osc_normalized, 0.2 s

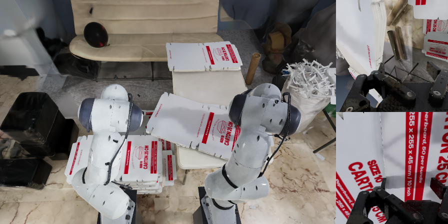R 424 -508 46, 7 13 -99, 42 90 15, 88. L 554 177 54, 29 -65 -70, 14 76 -64, 88. Camera -181 16 1152, 56 -3 -82, -4 -100 1

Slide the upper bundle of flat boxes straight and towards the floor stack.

[0.048, 0.043, -0.006, 0.009, 0.000, 0.020, -1.00, 0.000, 0.000, 0.000, 0.000, 0.000, 0.000, -1.00]
